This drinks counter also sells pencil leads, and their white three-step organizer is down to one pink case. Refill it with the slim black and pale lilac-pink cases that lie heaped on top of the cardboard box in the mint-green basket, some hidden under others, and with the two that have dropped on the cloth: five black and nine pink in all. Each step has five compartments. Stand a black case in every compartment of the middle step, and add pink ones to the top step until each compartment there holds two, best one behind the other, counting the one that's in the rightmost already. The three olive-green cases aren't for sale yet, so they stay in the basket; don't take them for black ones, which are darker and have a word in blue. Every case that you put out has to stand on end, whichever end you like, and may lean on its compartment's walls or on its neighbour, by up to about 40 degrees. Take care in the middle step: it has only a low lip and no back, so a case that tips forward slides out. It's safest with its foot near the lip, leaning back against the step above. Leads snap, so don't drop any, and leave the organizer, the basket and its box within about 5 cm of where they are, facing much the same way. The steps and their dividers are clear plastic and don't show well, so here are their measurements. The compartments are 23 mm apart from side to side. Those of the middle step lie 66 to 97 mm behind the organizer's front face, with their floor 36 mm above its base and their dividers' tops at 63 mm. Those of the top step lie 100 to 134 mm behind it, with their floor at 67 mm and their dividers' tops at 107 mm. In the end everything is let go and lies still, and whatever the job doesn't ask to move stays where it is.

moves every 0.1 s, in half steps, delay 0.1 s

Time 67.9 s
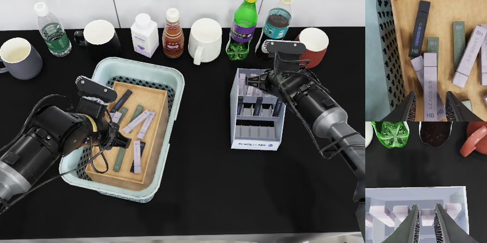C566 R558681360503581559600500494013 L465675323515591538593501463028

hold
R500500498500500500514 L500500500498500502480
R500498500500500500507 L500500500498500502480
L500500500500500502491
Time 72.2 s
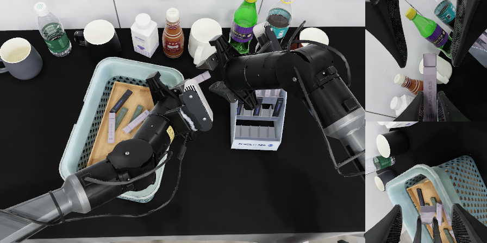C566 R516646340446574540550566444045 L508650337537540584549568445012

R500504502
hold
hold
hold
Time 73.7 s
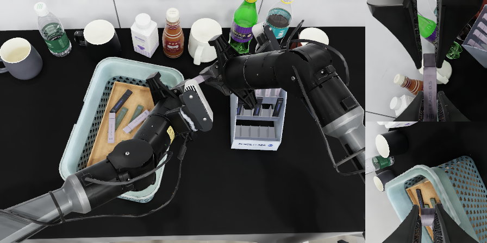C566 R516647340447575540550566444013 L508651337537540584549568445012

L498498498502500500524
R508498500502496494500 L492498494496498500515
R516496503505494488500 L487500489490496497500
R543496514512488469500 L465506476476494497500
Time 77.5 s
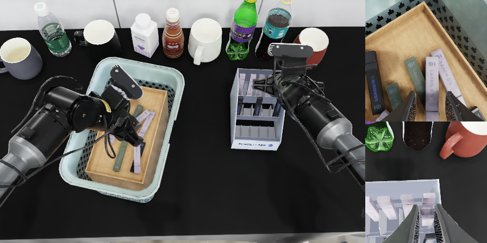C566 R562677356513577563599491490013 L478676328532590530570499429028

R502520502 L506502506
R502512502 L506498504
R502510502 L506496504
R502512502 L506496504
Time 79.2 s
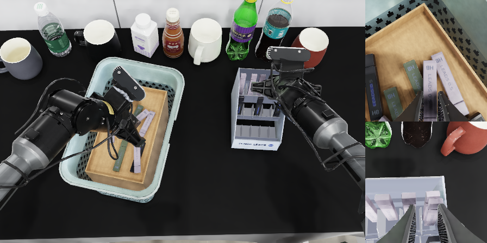C566 R562680357513577562599491489019 L479677329532589532570500429012

R488452495491506520500 L512448505524506503505
R477442485484514539500 L524430507546512504500
R446420467477520561500 L557410517570518508500
R416400452472524575500 L585400526582520506500
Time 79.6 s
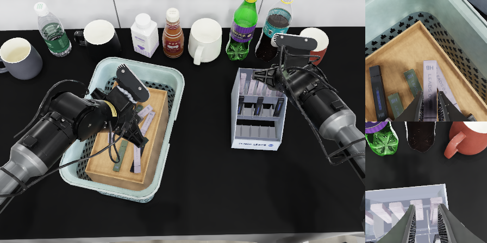C566 R561674358509580559599499486019 L481672329532587538568508427012

R393386442472524579500 L606402532586522506500
R379382438472524581500 L616408534586522504500
R371392437470526581526 L603428531578520504500
R365404439468526582526 L589446527568518504500
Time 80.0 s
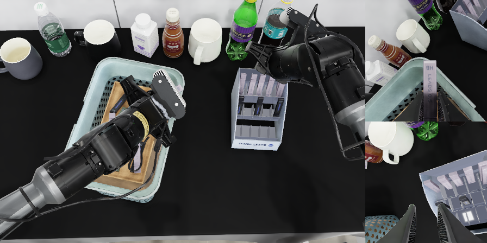C566 R544653351479585548585540467025 L499656334535559572556549433012

R381440448468524578514 L557464519550514503500
R398468457470522573500 L537478512534510502500
R416496466479514549500 L518488505518504501500
R425508470490508530500 L508494500508502500500
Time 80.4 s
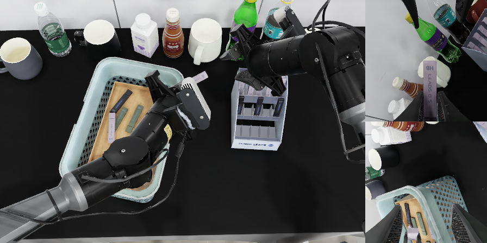C566 R527644344452578540558562447044 L508650338540538583550567445012

R439510475497504514500
R453508480500502508500
R475502487
R488498493
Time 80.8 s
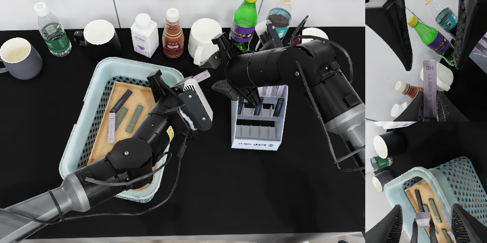C566 R517647340447575538550565443044 L509649338541536584549568446012

R496496496
R496496496
R496496496
R496496496
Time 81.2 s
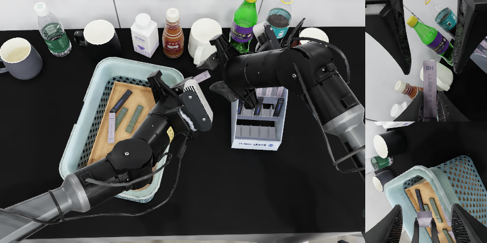C566 R516647340447575539550565443044 L509650338541536584549568446012

R498496496
R500496496
hold
hold
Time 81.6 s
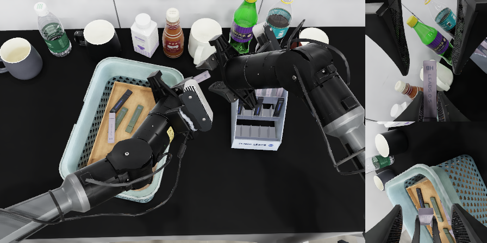C566 R516646340446575539550566443044 L509650338541536584549568446012

hold
hold
R500500500500500500465
R500500500500500500465
R500500500500500500479
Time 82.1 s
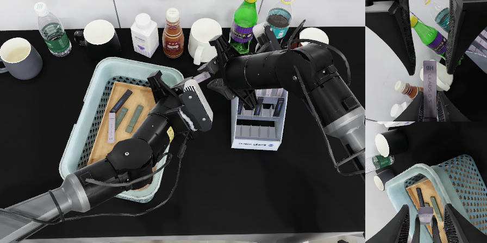C566 R516646340446574539550566444022 L509650338541537583549568446012

hold
hold
hold
L498498502500500500524
L498498502500500500524
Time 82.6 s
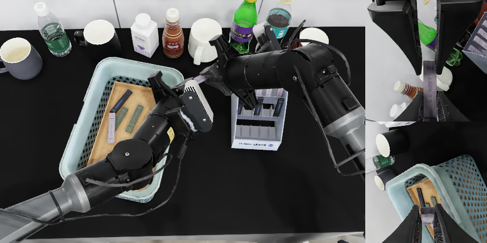C566 R516646340446574539550566444013 L509650338541537583549568446017

R508500502502496494500 L490500495496494496515
R514498505507494488500 L484500491490488493500
R537496514513486475500 L455504472477470483500
R555496523520482463500 L430508454465456476500
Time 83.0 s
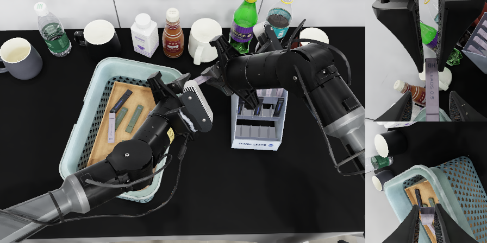C566 R517646340448575540553565446013 L508650337540538584552566446036

R578514538527474447500 L397518437454440468500
R595534551529470437500 L376530427448434463500
R599558559532468432500 L364544425444430463500
R595570561532466430500 L362552425444428463500
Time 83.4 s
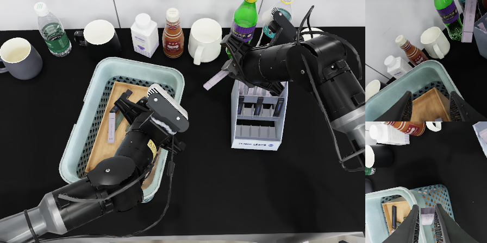C566 R529647345463581546576555465013 L493652327522552583578542453036

R577580560532466432500 L375560431444430463500
R561578559534466434500 L387568440444430463500
R537566550531470442500 L416566460450436465500
R520552539527474449500 L441564473454444470500
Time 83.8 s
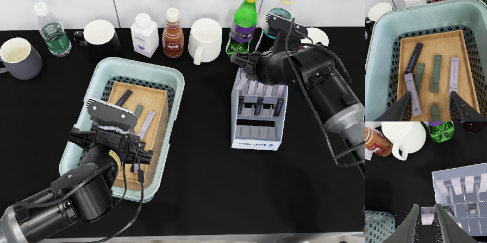C566 R542660353484582555596527488013 L473660317504572569597514480036

R503540528518484469500 L467550486467460478500
R493534524509490484500 L482538491477472485500
R491522516504496494500 L492524496486484493500
R493514510 L496518496490492499500
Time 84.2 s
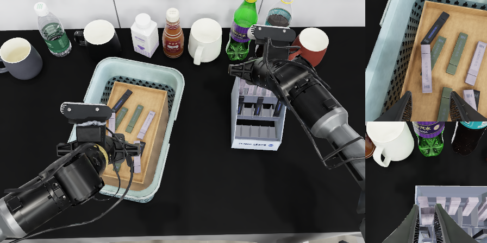C566 R544666357493579561599510499013 L467666315500582557600499501036

R496508506 L498512498494496502500
R498506506 L496510498
R498506506 L496508500
R498506506 L498506500
